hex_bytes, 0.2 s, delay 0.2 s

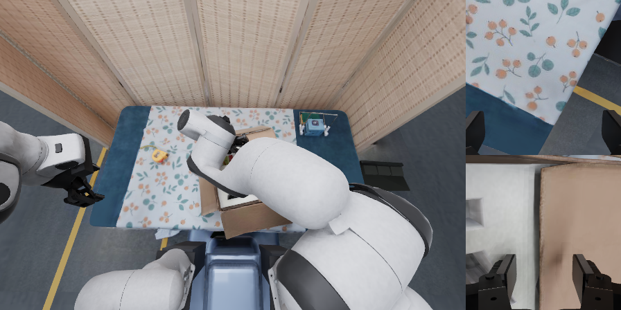R 43 694 321, 58 81 8, 78 -59 21, 42. L -387 484 116, 0 100 0, 42 0 -91, 85. Camera 889, 0 92 39, 100 0 0

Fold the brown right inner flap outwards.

7FD7FF80980F7F77F080A800800800800800800015
